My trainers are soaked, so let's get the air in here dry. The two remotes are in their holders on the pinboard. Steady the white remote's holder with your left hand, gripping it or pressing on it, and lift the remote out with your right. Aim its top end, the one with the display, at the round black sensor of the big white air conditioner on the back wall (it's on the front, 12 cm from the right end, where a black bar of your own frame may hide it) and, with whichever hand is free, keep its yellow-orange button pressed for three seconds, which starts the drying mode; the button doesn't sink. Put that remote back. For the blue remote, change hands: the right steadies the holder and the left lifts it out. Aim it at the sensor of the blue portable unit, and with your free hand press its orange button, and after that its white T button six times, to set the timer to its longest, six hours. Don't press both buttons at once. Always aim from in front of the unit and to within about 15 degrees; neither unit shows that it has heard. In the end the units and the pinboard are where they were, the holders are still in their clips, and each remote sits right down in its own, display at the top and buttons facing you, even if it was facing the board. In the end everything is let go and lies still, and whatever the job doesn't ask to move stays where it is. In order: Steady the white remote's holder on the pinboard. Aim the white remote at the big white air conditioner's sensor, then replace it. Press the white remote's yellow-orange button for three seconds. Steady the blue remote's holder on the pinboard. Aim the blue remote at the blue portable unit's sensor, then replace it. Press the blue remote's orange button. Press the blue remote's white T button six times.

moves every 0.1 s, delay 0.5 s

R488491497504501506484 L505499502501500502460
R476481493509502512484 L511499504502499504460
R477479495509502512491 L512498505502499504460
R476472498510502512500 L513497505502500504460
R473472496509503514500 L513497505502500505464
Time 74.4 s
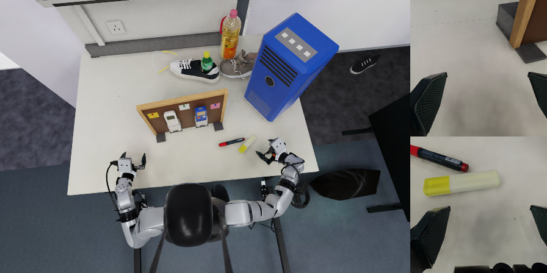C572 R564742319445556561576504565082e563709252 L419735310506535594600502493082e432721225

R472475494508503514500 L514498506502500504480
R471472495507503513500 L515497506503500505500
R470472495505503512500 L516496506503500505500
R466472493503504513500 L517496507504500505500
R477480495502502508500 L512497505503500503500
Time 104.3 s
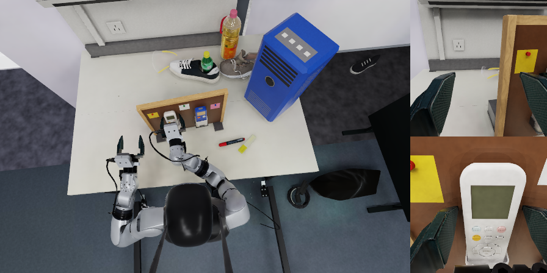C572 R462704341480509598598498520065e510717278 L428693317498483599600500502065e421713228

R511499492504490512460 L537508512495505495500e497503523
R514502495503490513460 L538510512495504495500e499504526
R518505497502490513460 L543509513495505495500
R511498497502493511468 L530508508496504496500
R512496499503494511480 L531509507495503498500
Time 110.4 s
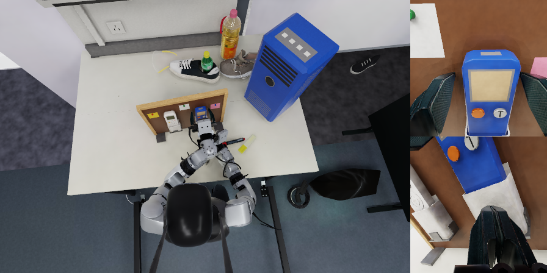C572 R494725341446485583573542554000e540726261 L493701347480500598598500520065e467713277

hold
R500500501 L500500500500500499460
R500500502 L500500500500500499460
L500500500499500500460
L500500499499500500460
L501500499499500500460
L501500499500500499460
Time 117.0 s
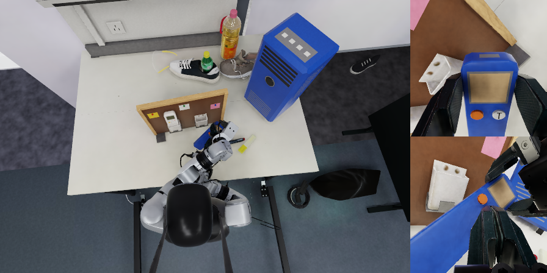C572 R503722322520487597591465476000e533730256 L511722336492560579573558463046e482695280

R501495511
R502497510
R502498509
R501498509
R501500508e496500501
R501502507e496501500
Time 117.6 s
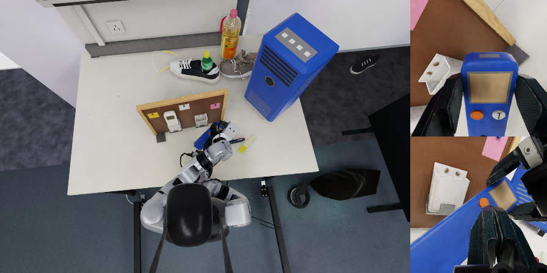C572 R503721324520487597591466477000e532729256 L511722335492560579573558463046e482696280

R501502506
R501503506
R501501505
R501500504
R501500503
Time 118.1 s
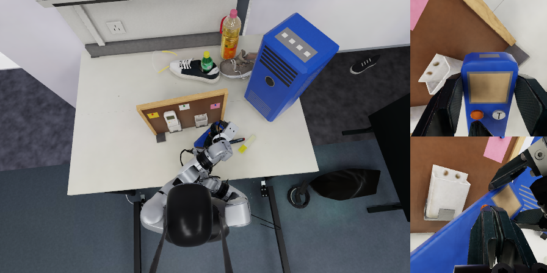C572 R503720327520488597591466477000e532729258 L511722335492560579573558463046e482696280

R501501502
R501501502
R501500502
R501500502
R501500502
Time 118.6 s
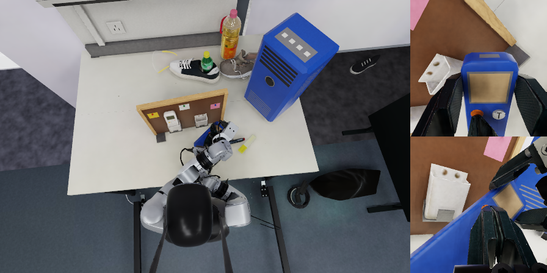C572 R503721328520487597591466476000e531729258 L511722336492560579573558463046e482696280

R502498498
R502495495
R505497492
R507499491
R507501492
R506501495
R506502497
R506503497
R506504497
R505504498
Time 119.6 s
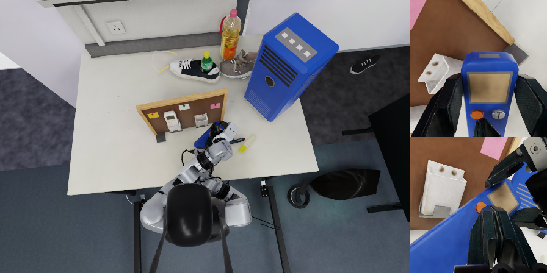C572 R505721326520488597591464477000e533729256 L511722335492561579572558463046e483696280

R503502499
hold
hold
hold
R501501501
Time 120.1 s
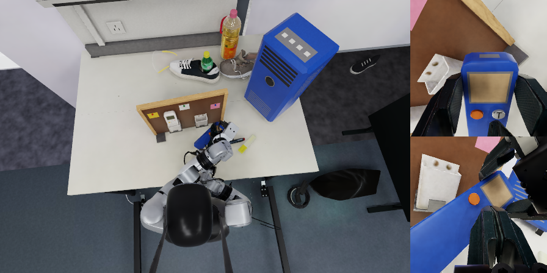C572 R507723325520488597591465477000e535729255 L511722335492560579572558463046e483696280

R501503504
R500504506
R499504507
R499502505
R499501503
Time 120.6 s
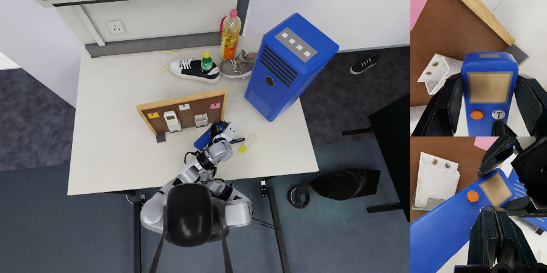C572 R507723325520488597591466477000e535729254 L511722335492560579572558463046e483696280

hold
hold
hold
hold
hold
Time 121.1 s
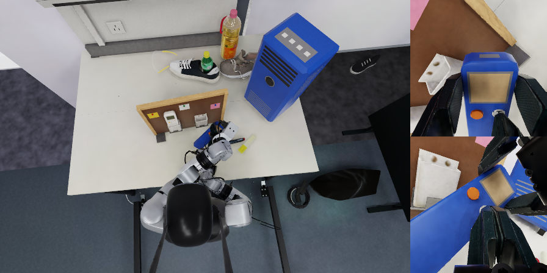C572 R507724326520487597591466476000e535729255 L511722336492560579573558464046e482696280

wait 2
R501497495
R502494490
R501494491
R499495494
R499499499
R499501502
R499503504
R498503506
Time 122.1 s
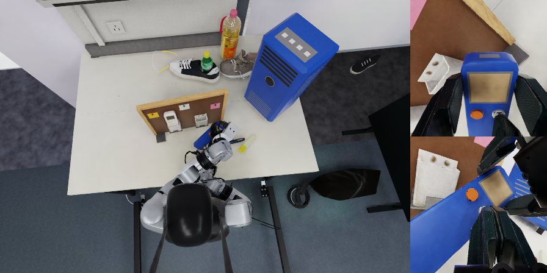C572 R508723325520488597591465477000e535729255 L511722335492561579572558463046e483696280

R499502504
R499501502
hold
hold
hold
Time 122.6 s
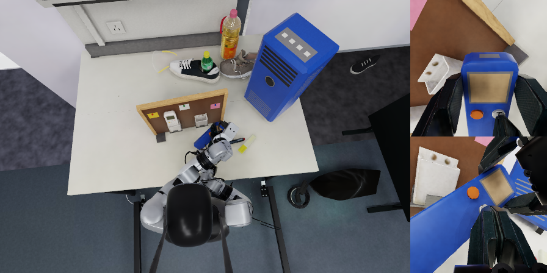C572 R508724326520488597591465477000e535729255 L511722335492560579573558463046e483696280

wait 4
R501497496
R502493491
R502493491
R500495494
R499499499
R499501502
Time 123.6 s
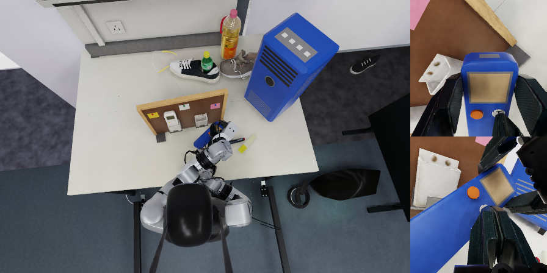C572 R507724326520487597591466476000e535729255 L511722336492560579573558464046e482696280

R499503505
R499502506
R499502504
R499501502
hold
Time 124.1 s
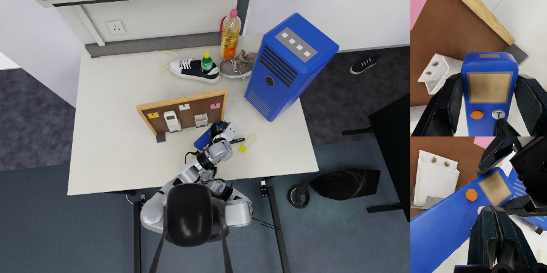C572 R508724325520488597591465477000e535729254 L511722335492560579572558463046e483696280

hold
hold
hold
hold
hold
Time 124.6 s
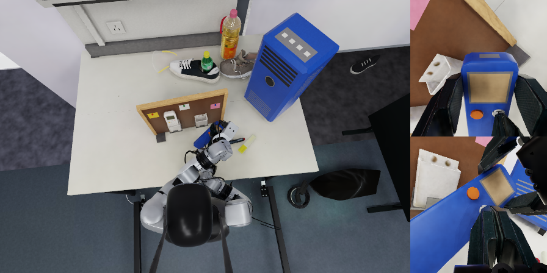C572 R507724326520487597591466477000e535729255 L511722336492560580573558464046e482696280

hold
R501497495
R502494490
R501494491
R500495494
R499498500
R499501502
R499503505
R499503506
R499501504
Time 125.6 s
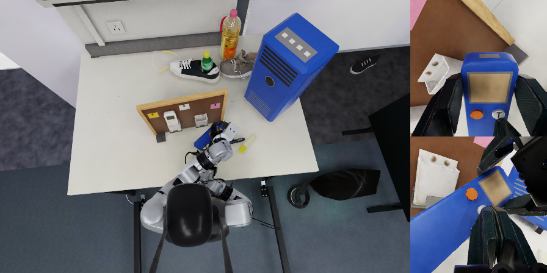C572 R508723324520488597591465477000e535729254 L511722335492560579572558463046e483696280

hold
hold
hold
R501497495
R501494490
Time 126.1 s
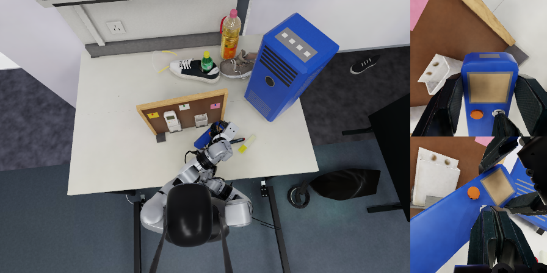C572 R507724326520487597591466477000e535729255 L511722336492560580573558464046e482696280

R501494491
R500495494
R499498500
R499501502
R499503504
R499502505
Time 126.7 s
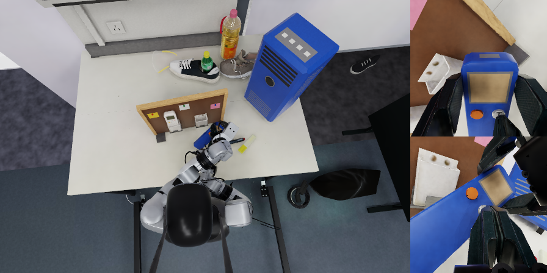C572 R508723325520489597591465477000e535729254 L511722335492560579572558463046e482696280

R498501504
R498500502
hold
L501501499
L501501499
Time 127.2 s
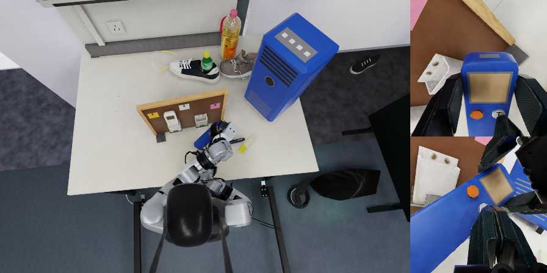C572 R508724326520488597591465477000e535729255 L511722335492560579573558463046e482696280

L501501499
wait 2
R501496495
R501493491
R501493491
R499495494 L498500501
R499498499 L498499502
R499501503 L498499501
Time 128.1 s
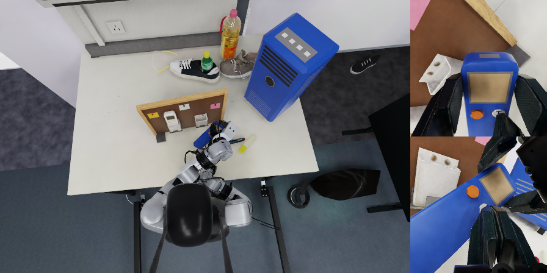C572 R508724326521487597591465476000e535729255 L511722336492560580573558463046e482696280

R499503505 L498499501
R499502505
R499501503
hold
hold
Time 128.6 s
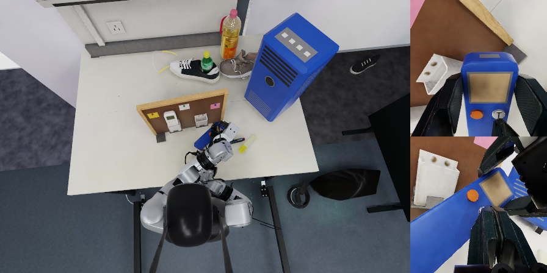C572 R508724325520488597591465477000e535729254 L512722335493561579572558462046e483696280

hold
hold
hold
hold
R499498490
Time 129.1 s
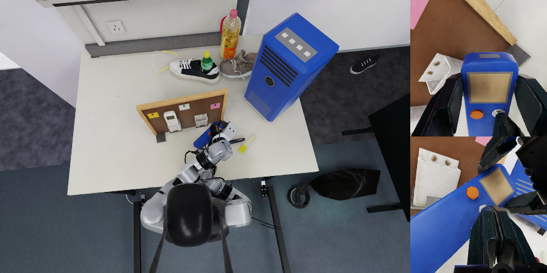C572 R508724326520487597591466477000e535729254 L511722336492560579573558464046e482696280

R499496480
R505495481502498499500 L497488504505499497490
R512493490505495499500 L492476508510496493490
R518494500505493499500 L488464510515494489490
R519495506504491500500 L485459509517494487490
R519495509501490501500 L485459507517494486490
R520496510499490501500 L486460505517494485490
R518496510498491502540 L486463503517494485490
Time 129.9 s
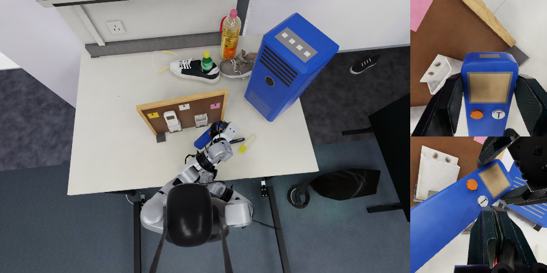C572 R509724322518487597590463478000e539728252 L510718336493557582575557466046e482697280

R518495510497491502540 L486465502517493485490
R517495511497492502540 L487467500517493485490
R517495510496492502535e516486496 L487468500517493485490
R515495510496493502522 L486470500517492485490
R517495510496493501509 L487472499517491485490
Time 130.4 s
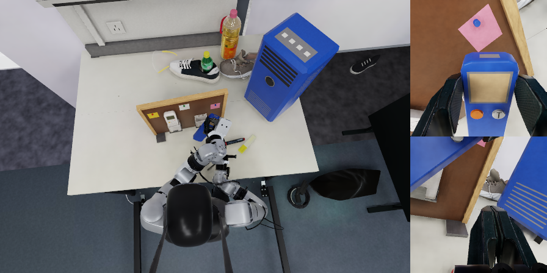C572 R518724325504487599591461491011e551722250 L505702339496538593588545485046e478701280

R515495510496493501500 L487475499517491486490
R516496510496494501500 L487476499517490486490
R515495509496495501500 L488477500518491486490
R515495509497496500500 L489479500518492487490
R511495506498497500500 L491486500513494492490
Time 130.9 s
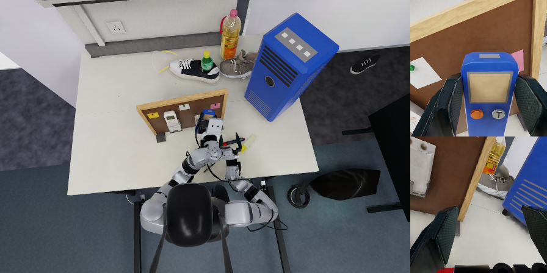C572 R525724329491495599592462506065e559716249 L500690339493517598597524502046e475705280

R508496504 L495493505507497496490
R505496502 L496498509503498499490
R504496501 L495501511
R504496501 L495501511
R504496501 L495500510
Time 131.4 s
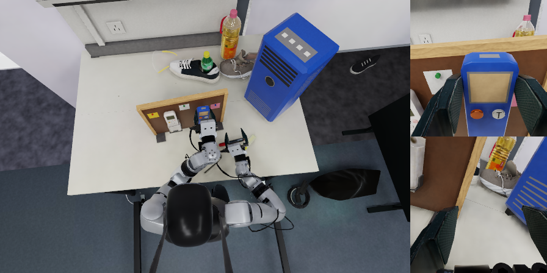C572 R530724332482502598591463517065e563711250 L495681339483497598598503517046e474707279

R503496501 L495500510
R502498500 L495500510501499500490
L496499508
L497499505
L498498502e503501498
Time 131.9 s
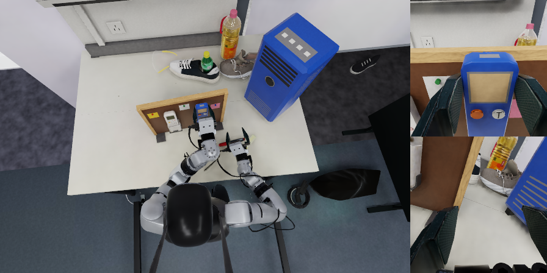C572 R530723333481502598591463518065e563710250 L494682342482496598598501518046e472707280

L497498501
L497499501
L496499501
L498499501
hold
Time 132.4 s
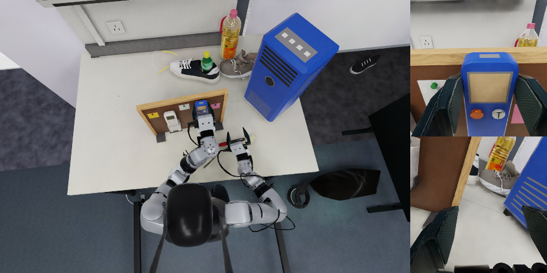C572 R531723333482501598591463517065e563710250 L494682344482496598598501518046e472706280

hold
hold
hold
hold
L501504500
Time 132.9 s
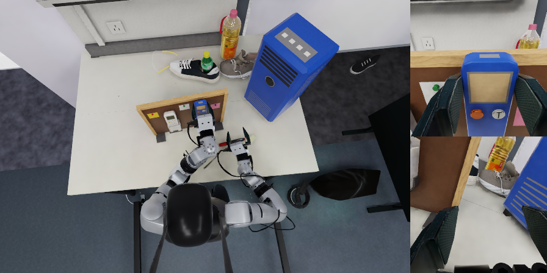C572 R531723333482501598591463517065e563710250 L493681345481495598598501519046e472707280

L501507500500499499490
L501507500
L501506501
L500506502
L500506502
L500507501
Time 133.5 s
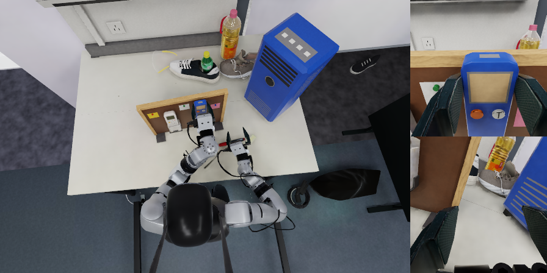C572 R531723333482501598591463517065e563710250 L493683345481496598598500520046e472707280

L500507501499500500490
L500508500
L500508500
L501509500
L501508501
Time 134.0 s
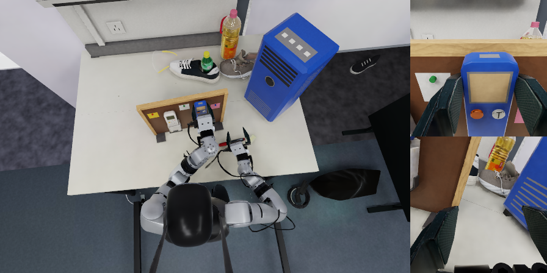C572 R531723333482501598591463517065e563710250 L493685346480496598598500520046e472708279

L501508501499500501490
L500505500
L500505500
L500507500
L501508501
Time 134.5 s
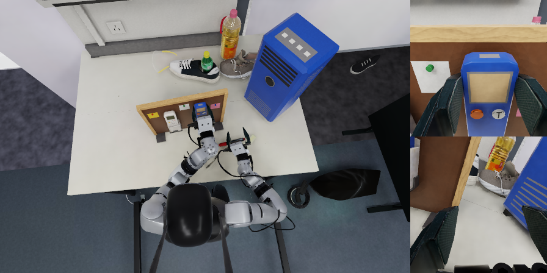C572 R531723333482501598591463517065e563710250 L493689346480497598598499520046e472710278

L501508501500501500490
L501507501
L500508501
L500508501499500500490
L500507500
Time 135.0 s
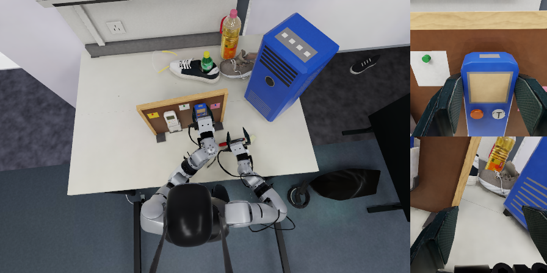C572 R531723333482501598591463517065e563710250 L493692346480498598598500520046e471711277

L501507500
L501507500
L501507501
L501507501
L500508501499500500490
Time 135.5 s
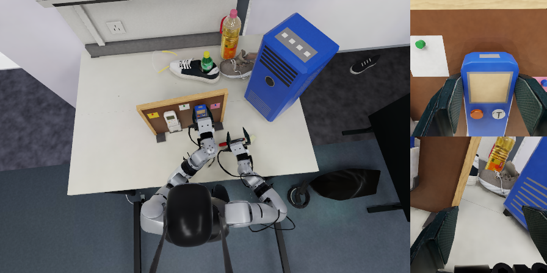C572 R531723333482501598591463517065e563710250 L493696347480500598598500520046e470712276

L501508501
L500508501
L501507500
L501504500
L501504500
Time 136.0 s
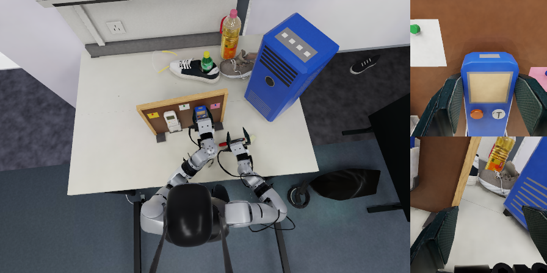C572 R531723333482501598591463517065e563710250 L493700347480500598598500520046e470713275

L501504500
L501504500
L501504500
L501504500
L501504500
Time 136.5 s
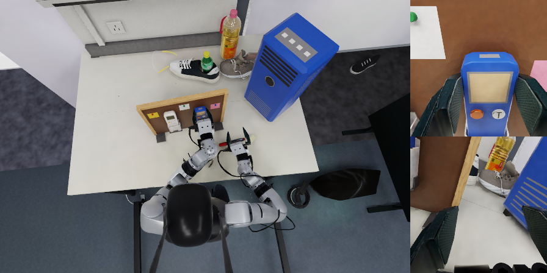C572 R531723333482501598591463517065e563710250 L493701347479500598598499521046e470714275

L501504500
L500504500
L500503500498501500521
L500502499498501500521
L499500499499500500518
L500492500
L504492487
L506492477
L508491472
